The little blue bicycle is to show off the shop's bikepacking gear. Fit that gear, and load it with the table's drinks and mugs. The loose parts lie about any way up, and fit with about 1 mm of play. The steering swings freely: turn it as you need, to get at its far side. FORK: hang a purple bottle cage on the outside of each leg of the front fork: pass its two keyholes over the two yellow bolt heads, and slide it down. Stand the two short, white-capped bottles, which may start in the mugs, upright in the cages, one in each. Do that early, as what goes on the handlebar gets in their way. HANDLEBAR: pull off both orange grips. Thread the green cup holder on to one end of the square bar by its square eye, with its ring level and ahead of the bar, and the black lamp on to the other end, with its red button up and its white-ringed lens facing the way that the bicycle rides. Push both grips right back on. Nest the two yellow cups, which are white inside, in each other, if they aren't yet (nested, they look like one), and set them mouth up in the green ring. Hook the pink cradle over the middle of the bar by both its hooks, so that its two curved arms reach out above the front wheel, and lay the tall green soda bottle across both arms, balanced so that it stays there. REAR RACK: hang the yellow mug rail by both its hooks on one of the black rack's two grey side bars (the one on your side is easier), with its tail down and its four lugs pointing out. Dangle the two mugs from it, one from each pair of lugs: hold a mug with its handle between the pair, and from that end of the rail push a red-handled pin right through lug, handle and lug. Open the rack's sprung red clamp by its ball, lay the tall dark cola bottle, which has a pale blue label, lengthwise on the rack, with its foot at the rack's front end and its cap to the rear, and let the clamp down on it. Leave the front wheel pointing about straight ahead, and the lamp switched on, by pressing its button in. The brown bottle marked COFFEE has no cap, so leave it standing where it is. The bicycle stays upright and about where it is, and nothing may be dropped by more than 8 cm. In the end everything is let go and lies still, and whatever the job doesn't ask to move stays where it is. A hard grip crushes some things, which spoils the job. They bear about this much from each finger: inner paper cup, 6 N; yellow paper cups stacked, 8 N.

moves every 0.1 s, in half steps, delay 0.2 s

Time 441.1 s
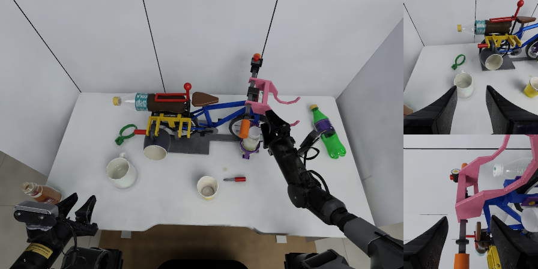C561 R548640342474500596499600500059 L427640286513548587599500485040

hold
R493498481500496500479
R486496464500492498479
R479494441500486500491
R472494427500480500500
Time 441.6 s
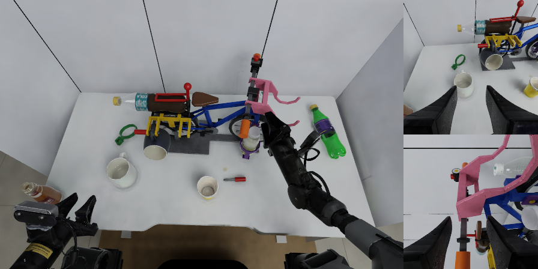C561 R547640340472500596499600500039 L427640286513548587599500485040

R477496445498484500500
R473496444498482500500
R473496442498480500500
R476498447500482500500
R474500453500484500500
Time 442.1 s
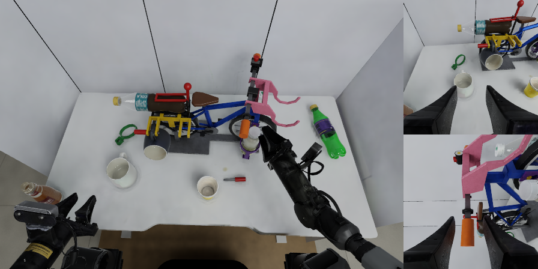C561 R542638327461500592498600500039 L427640286513548587599500485040

R477502459500486500500
R480502465500486500500
R486502478498492500500
R484502486498492498500
R482502491500492498500
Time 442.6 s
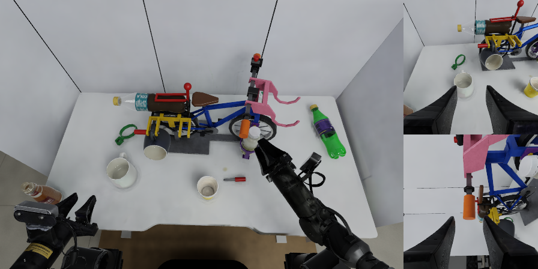C561 R538637319452499588497600500039 L427640286513548587599500485040

R485500496500494500500
R486498502
R487498510
R486496516
R487492518
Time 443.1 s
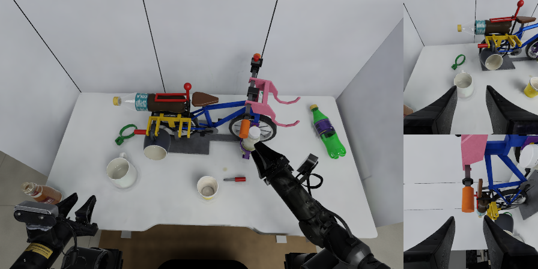C561 R536638318450500586498600499039 L427640286513548587599500485040

R488492516
R490492512
R493492509
R493492507
R495492507
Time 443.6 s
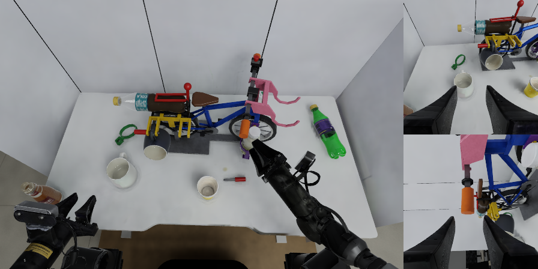C561 R535638319450500586498600498039 L427640286513548587599500485040

R495492507
R495494505
R496496503
hold
hold
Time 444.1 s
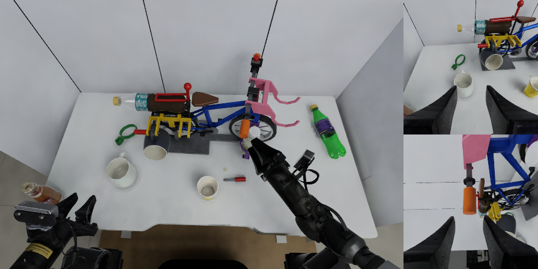C561 R535637320449499586497600499039 L427640286513548587599500485040

hold
hold
hold
hold
R492498511
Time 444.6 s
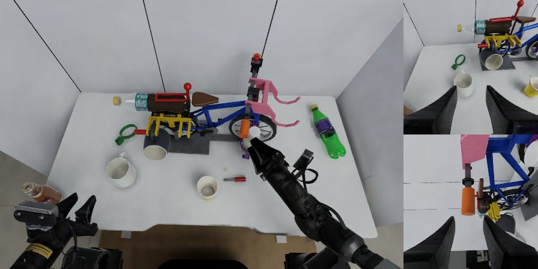C561 R534638320449500586497600499039 L427640286513548587599500485040

R486498525
R481496531
R481500531
R484500527
R487498522
R489498520
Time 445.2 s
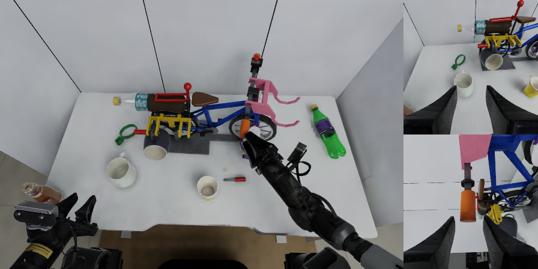C561 R531638326449500586498600499039 L427640286513548587599500485040

R491498518
R492498515
R492500515500502500500
R494500513
R497500509
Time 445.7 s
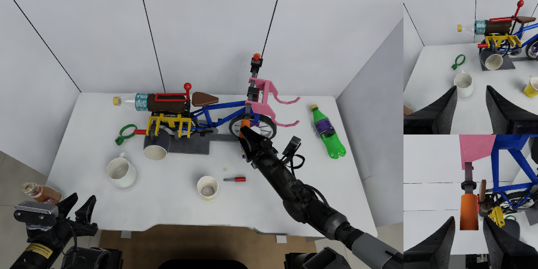C561 R528637330449500586498600499039 L427640286513548587599500485040

R499500504
hold
hold
hold
hold
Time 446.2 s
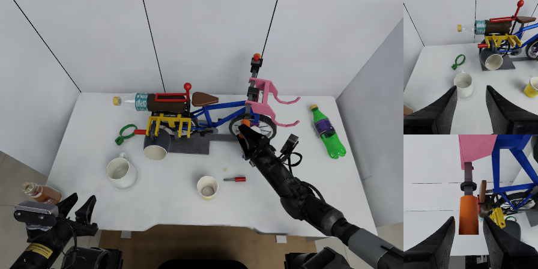C561 R528637331449500586498600499039 L427640286513548587599500485040

R502500500500502500471
R502500500500502500471
R500500500500502500484
R500500500500500500487
R500500500500500500487
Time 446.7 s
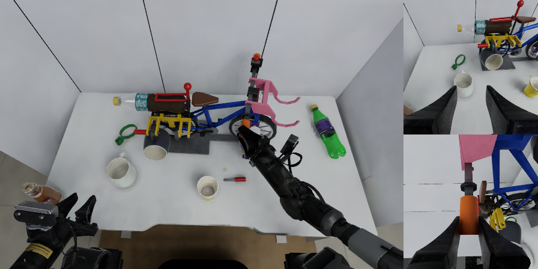C561 R528637331450500586498600499023 L427640286513548587599500485040

R500500500500500500487
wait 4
R498500490
R495500481
R494500473
R493502467
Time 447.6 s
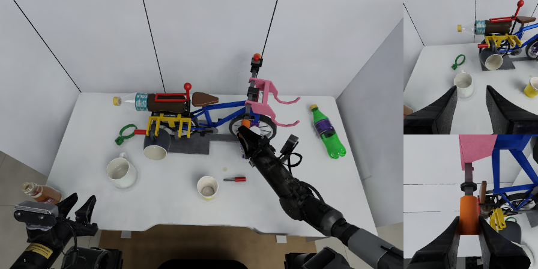C561 R527637331450500587498600499023 L427640286513548587599500485040

R494502464
R497502466
R497502468
R499502468
R500500476
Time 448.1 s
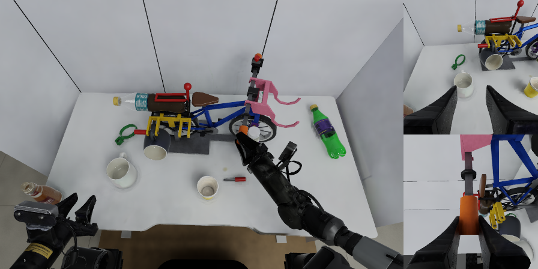C561 R525637325449500586498600499023 L427640286513548587599500485040

R503500477
R503500479
R503502477
R503502483
R503502483
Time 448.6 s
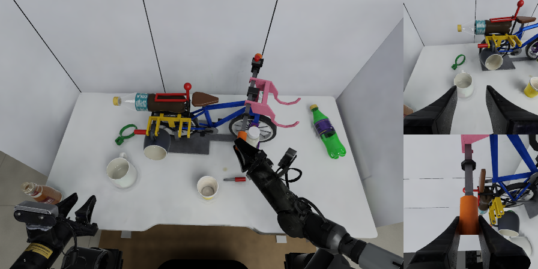C561 R524637321449500586498600499023 L427640286513548587599500485040

R503500481
R503500479
R504502485
R504502489
R505502493
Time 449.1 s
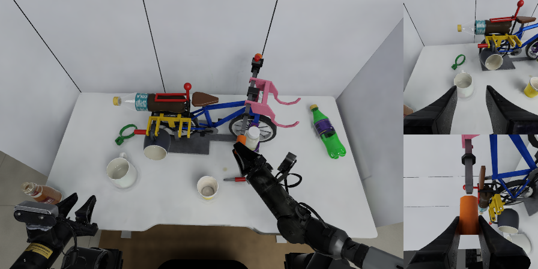C561 R524637318449500586498600499023 L427640286513548587599500485040

R505500493
R505502495
R505502495
R503502495
R502500498
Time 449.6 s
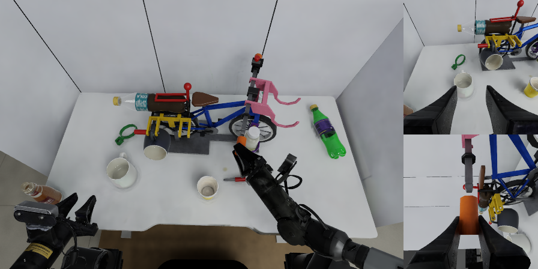C561 R524637317450500586498600499023 L427640286513548587599500485040

hold
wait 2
R499500492499496496490 L503500508495498495500
R498498486498492490490 L506498515490494489500
R503496477499490482490 L510498525483488482500
R508496472500486474490 L513496530480486477500
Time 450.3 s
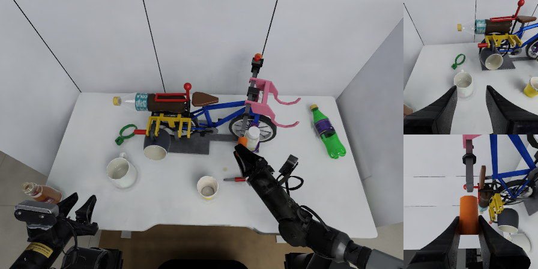C561 R524637316449500586499600500023 L427641287513551585599499486040

R530492471505490465490 L512498539477482469500
R548492470506492459490 L511500543476478465500
R556498469509494452490 L509502547476474465487
R560508470508496450490 L504504550477474467487
R558516471508498448490 L502504550477474467493
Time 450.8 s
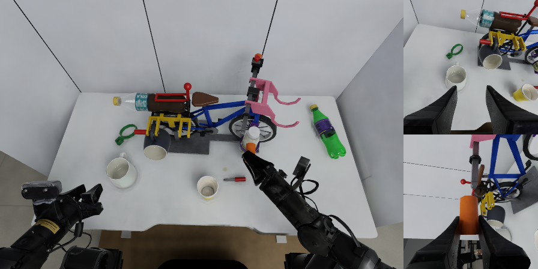C561 R532635310444509583521598503023 L429642294513563576598478501034

R556522471506500448490 L502506550479476467500
R552528472506500446490 L505506548481478467500
R550532472504500447490 L505510544479476467500
R551532474504502447490 L499512545478472465500
R553530474504502447490 L497512547478470465500
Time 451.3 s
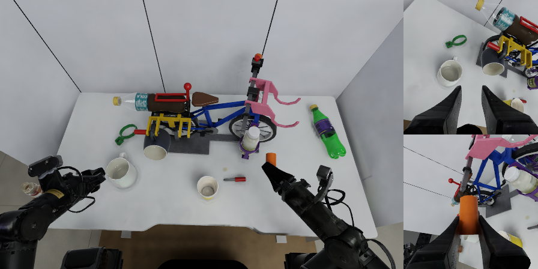C561 R544638303449522583552585509023 L429645304515573566589461524027

R553524476504502447490 L497514547478472463500
R553520476504502447490 L497516547478472463500
R553510476506502448490 L497516547478472463500
R553504477506502450490 L497518547478472463500
R553496477506504450490 L497518545478472463500
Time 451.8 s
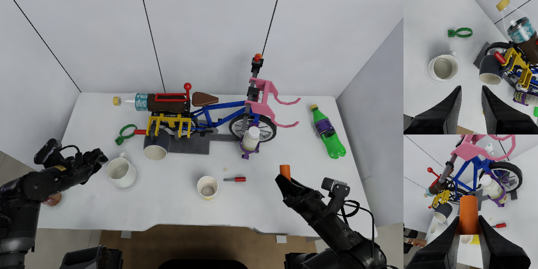C561 R553643298459534584576564511023 L428648313520579558572448546027

R555490475506504448490 L497518545478472463500
R558484471506506448490 L497520545480472463500
R557480465506506448490 L497520545480472463500
R556480455505508453490 L497520545480472463500
R548482448501508457490 L495520547480472463500
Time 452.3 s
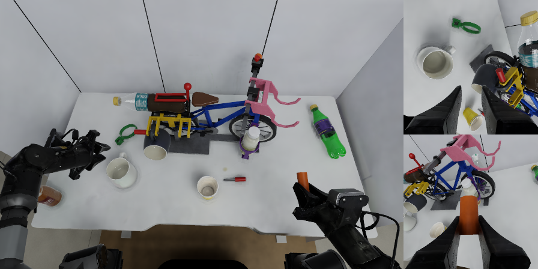C561 R565642292477541588595528512023 L426655325530582549545443569027

R544488445498508464490 L495522547480474461500
R540492445495508470490 L495522547480474461500
R527494463495506481490 L495522545480474461500
R517496481496506490490 L495522545480472461500
R509496493 L493524546480472461500
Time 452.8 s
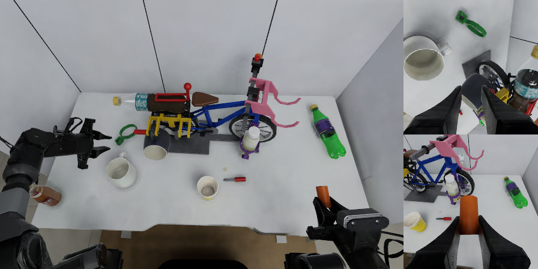C561 R573640282490545589600505508023 L424661335540580544516447583027

R506496497 L491524546482472460500
R506496497 L489526546482474460500
R506494497 L489526546482474460500
R504496497 L489528544482474460500
L489528544482474460500
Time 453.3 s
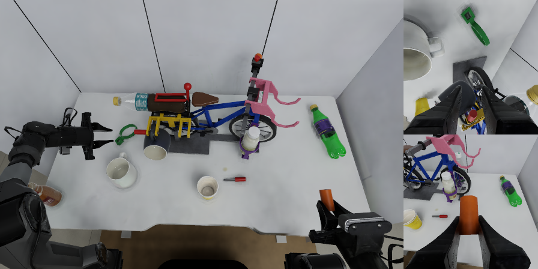C561 R574639282492545589600503507023 L421669345551575542486459590027

L487530545481474458500
L487532545481474458500
L486534543483474458500
L486534543483474458500
L492518530489482471500
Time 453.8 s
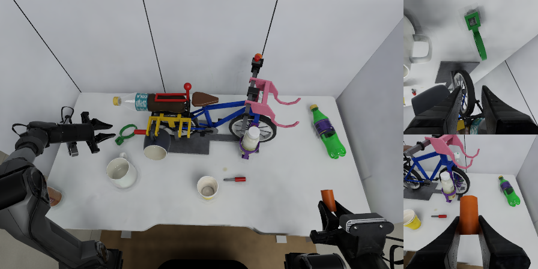C561 R574639281493545589600503507023 L418678355561567543460479589027

L498516527492484475500
L500514524492486477500
L500518526492488477500
L501508518495492483500
L506502513498496488500
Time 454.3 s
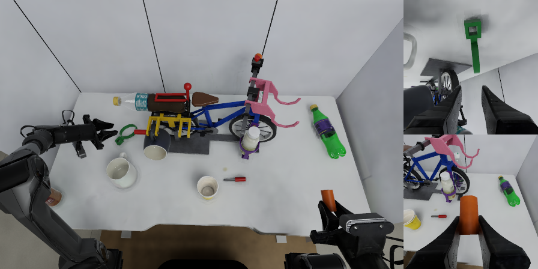C561 R574639281493545589600503506023 L416685360565561546447493585027

L512498512500498490500
L516498512501498492500
L516500512501498492500
L516500514501500494500
L516502514
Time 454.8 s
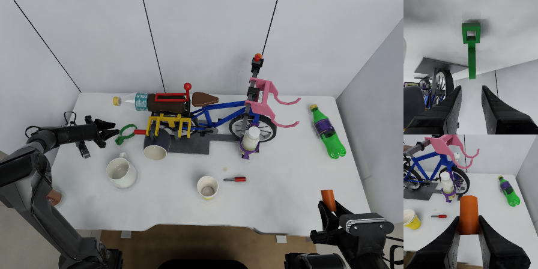C561 R574639281493545589600503506023 L417688363567558547444498583027

L514504514
L512500512
L507496509
L505492505
L503490506
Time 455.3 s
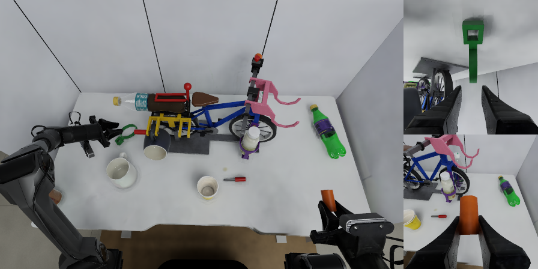C561 R574639281493545589600503506023 L419690364567558546444499583027

L503490506
L503492504
L504494501
L504496499
L504498499
hold
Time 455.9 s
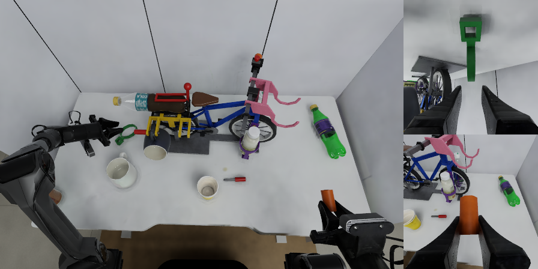C561 R574639281493545589600503506023 L419690365567557547443499582027

hold
L511506506
L521516515
L527522520
L523524521
L517522518
L506516513
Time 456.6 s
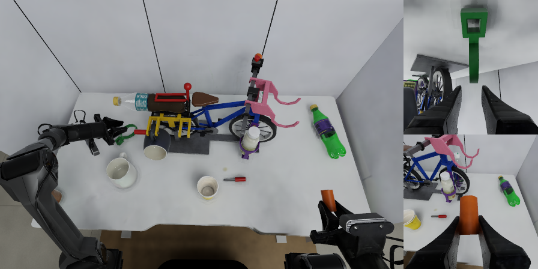C561 R574639281493545589600503506023 L424692367569556546444500583027

L504514512
L504514512
L506516513
L508516513
L508516513
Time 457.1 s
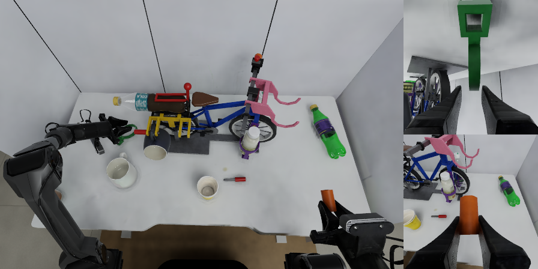C561 R574639281493545589600503506023 L426694369569556546444500583027

L506514509
L501510506
L497508505
L494506503
L494506503
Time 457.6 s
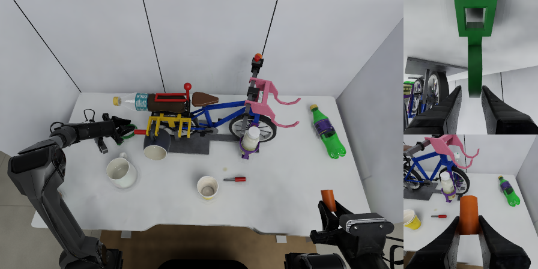C561 R574639281493545589600503506023 L428695370569556546444500583027

L494506503
L496506503
L498504502498500500473
L498502500498500500473
L500500500498500500487
L500502498498500500489
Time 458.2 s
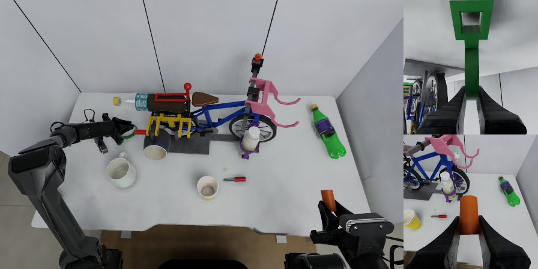C561 R574639281493545589600503506023 L428695371568556547444499583011

L500502498498500500489
L502502498498500500489
hold
hold
hold
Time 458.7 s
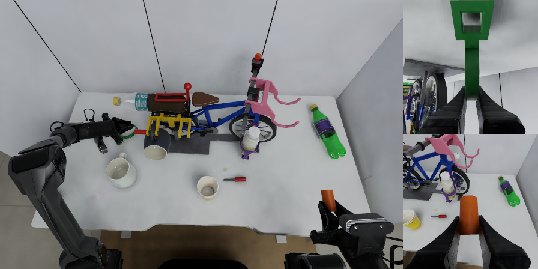C561 R574639281493545589600503506023 L427696371568557547443499582011

hold
L500478498
L502458498
L486440498500494502490
L470428501501490504490
L446432504501480508490
L426440508504474512490
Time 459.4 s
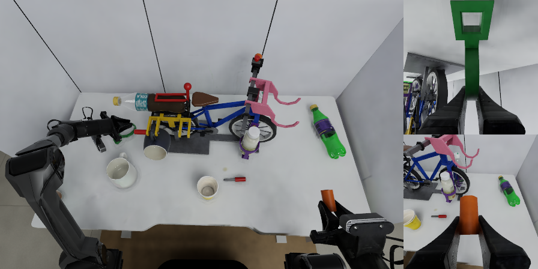C561 R574639281493545589600503506023 L427691371566558547442500582011

L429456509504474514490
L435442510511472519490
L439424512518472524490
L455398513527474528490
L472384515531476530490
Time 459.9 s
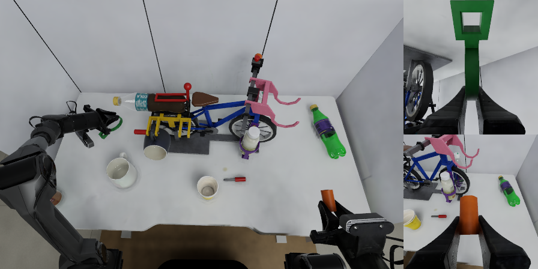C561 R574639281493545589600503506023 L415678373551562560430489570011

L498380512533480529490
L520378509533486527490
L537384504532492523490
L542388499532494521490
L552390494533496517490
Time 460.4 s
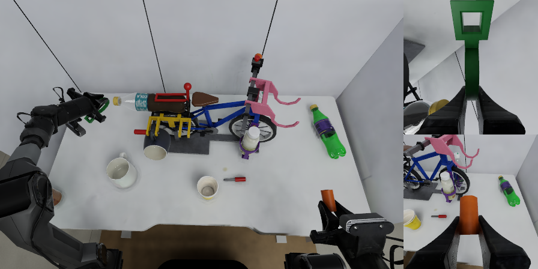C561 R574639281493545589600503506023 L416654375531554578427461556011

L557390491533498515490
L567390485534498513490
L574388480534500511490
L581392473534500509490
L584394469533502505490
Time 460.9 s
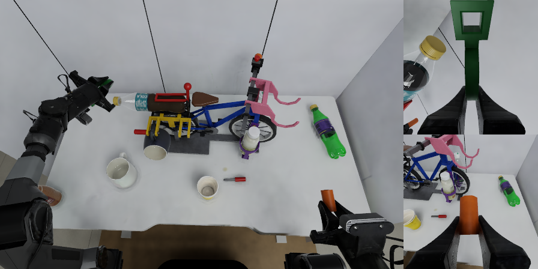C561 R574639281493545589600503506023 L430632374526538588433442545011

L589404464533502505490
L591412461531504503490
L584430465527504504490
L574446468523504504490
L568456471519502503490
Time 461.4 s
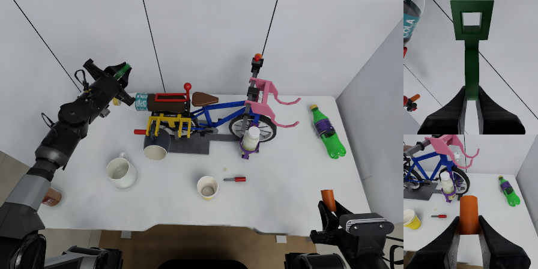C561 R574639281493545589600503506023 L452613367530519593436432535011

L541470479513500504490
L543474479513500506490
L553476476513502506490
L568476471515504508490
L546482481511502506490
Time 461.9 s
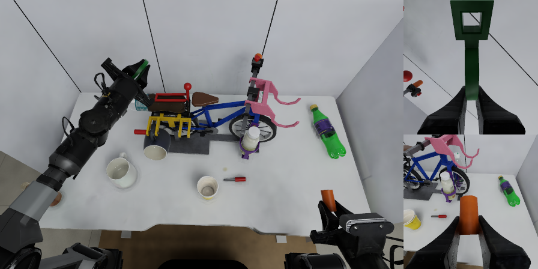C561 R574639281493545589600503506023 L465608362534511593439427531011

L546488481511502508490
L555492479514504512490
L571494477514506514490
L550498484510504511490
L550500482512504512490
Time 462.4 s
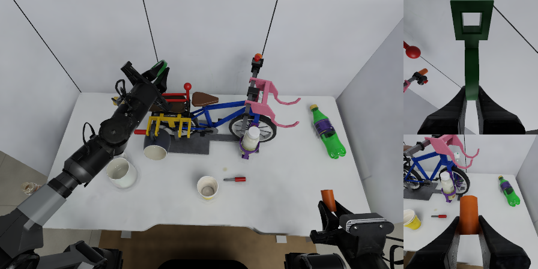C561 R574639281493545589600503506023 L479606357538505592443423528011

L557496479514504514490
L571498473517506516490
L550498482514504512490
L547496478516504514490
L555494473518504513490
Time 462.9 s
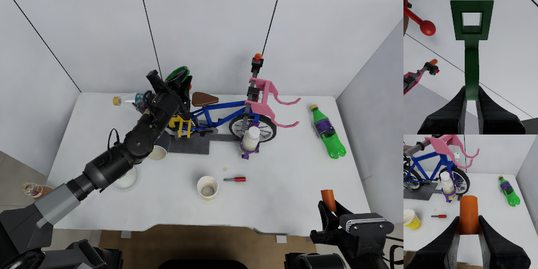C561 R574639281493545589600503506023 L493608351544503590451417527011

L567496465521506515490
L549498476516504514490
L547496474516504514490
L554496467519506515490
L564496459523508517490
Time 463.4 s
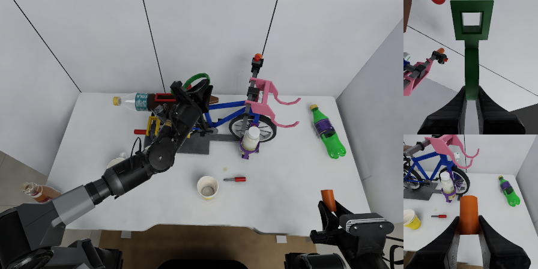C561 R574639281493545589600503506023 L505609345549499587458412522011

L546496471518504513490
L544498469518504513490
L549498464520506513490
L560502454523508517490
L543500467518506513490
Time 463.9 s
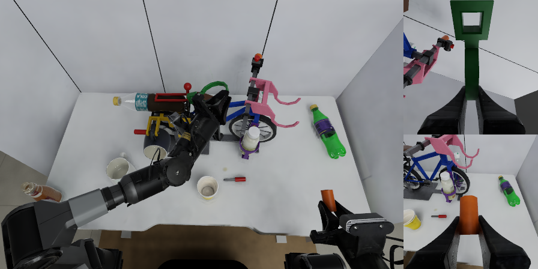C561 R574639281493545589600503506023 L516611337555495584467407516011

L543502467518504513490
L547506462518506513490
L552510455520506513490
L555518453521508515490
L555524453519506515490
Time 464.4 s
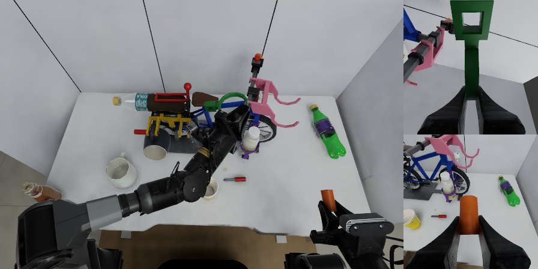C561 R574639281493545589600503506023 L528615328561493579477403509011

L537516468516504512490
L532518471514504512490
L530522473514502510490
L532528473512502512490
L530534475510502513490
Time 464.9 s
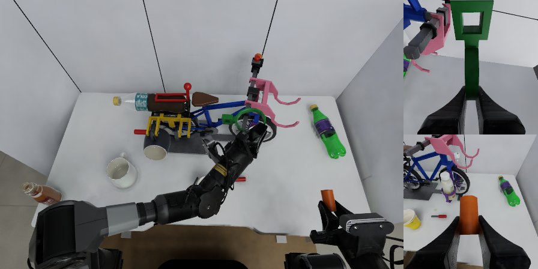C561 R574639281493545589600503506023 L537621320566492574485401503011

L524532482508502513490
L520530485508500511490
L515528490507500509490
L511528492506498509490
L508526497505498507490
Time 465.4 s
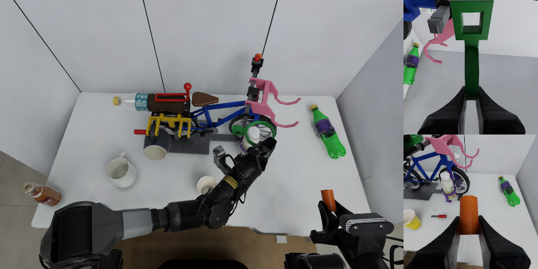C561 R574639281493545589600503506023 L543629315569496572493400501011

L508524497505498507490
L502516500505498505490
L500514500503498506490
L500514500503498506490
L502514500503498506490
